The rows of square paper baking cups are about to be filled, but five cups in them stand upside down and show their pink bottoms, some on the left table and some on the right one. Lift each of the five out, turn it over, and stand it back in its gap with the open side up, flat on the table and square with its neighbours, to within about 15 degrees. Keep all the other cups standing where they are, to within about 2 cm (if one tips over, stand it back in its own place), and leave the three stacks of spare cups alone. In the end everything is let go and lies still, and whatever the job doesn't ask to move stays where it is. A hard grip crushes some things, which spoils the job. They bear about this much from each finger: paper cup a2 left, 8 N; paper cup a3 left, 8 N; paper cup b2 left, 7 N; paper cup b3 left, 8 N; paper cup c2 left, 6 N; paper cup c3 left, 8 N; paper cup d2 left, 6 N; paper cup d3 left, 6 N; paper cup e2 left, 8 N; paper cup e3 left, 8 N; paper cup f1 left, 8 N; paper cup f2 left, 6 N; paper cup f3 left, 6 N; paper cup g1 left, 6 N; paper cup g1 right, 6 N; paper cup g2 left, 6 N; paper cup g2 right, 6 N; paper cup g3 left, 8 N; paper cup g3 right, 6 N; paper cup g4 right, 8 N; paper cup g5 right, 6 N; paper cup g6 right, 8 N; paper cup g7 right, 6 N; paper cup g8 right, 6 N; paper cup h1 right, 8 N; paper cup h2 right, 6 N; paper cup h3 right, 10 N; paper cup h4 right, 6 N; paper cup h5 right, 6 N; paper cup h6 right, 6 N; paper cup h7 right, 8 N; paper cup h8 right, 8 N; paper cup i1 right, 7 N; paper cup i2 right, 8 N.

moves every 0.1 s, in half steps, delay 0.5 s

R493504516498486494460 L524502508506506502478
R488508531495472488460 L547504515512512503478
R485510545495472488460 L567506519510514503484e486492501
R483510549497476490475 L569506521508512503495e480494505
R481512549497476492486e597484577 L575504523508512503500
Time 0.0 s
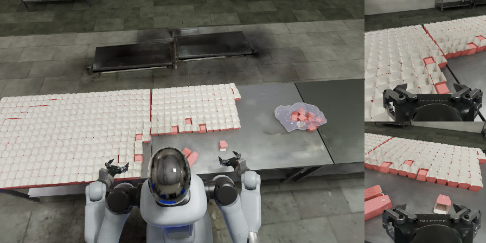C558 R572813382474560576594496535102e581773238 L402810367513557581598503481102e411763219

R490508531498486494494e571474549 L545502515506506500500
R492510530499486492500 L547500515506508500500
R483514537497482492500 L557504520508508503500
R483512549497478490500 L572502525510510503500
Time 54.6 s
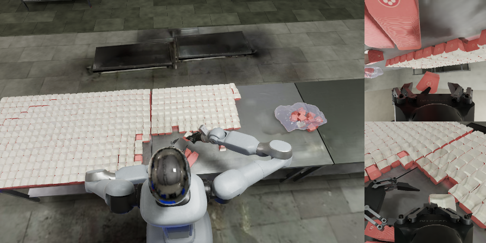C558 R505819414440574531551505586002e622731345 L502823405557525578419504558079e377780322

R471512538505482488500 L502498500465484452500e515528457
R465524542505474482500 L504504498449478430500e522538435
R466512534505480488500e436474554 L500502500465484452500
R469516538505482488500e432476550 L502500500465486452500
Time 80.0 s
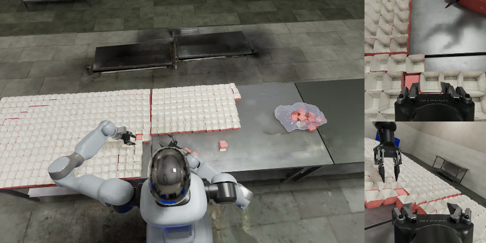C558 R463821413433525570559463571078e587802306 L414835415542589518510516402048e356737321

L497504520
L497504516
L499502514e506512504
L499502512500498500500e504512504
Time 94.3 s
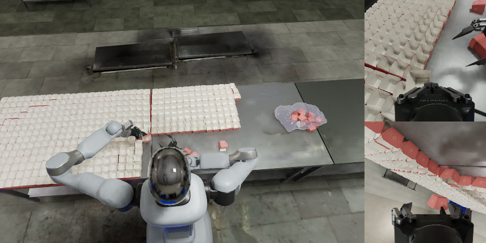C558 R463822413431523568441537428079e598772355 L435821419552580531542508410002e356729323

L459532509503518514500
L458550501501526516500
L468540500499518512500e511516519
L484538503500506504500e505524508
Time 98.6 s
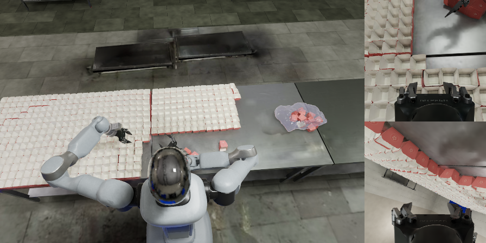C558 R463822413431523568441537428079e597770357 L409820409542589517510515402059e353728316

L502494504
L502494502
L502496502
hold
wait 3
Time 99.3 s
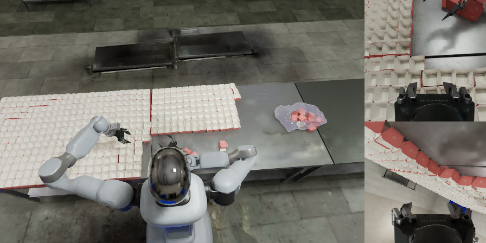C558 R463822413431523568441537428079e597770357 L409818409542589518510516402059e353727314

hold
hold
hold
hold
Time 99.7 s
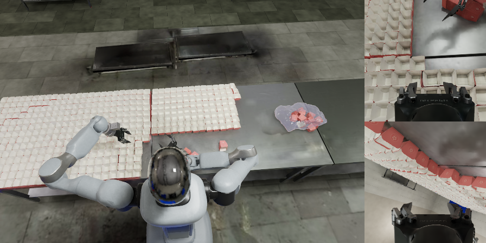C558 R463822413431523568441537428079e597770357 L409818409542589518510516402059e353727314

hold
hold
hold
hold
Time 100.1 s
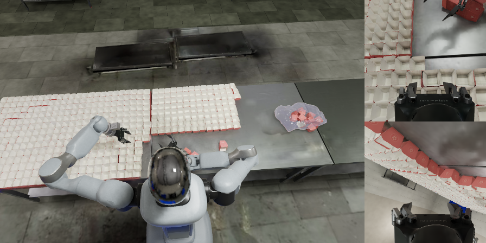C558 R463822413431523568441537428079e597770357 L409818409542589518510516402059e353727314

hold
hold
hold
hold
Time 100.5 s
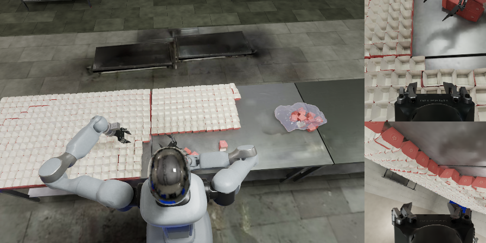C558 R463822413431523568441537428079e597770357 L409818409542589518510516402059e353727314

done
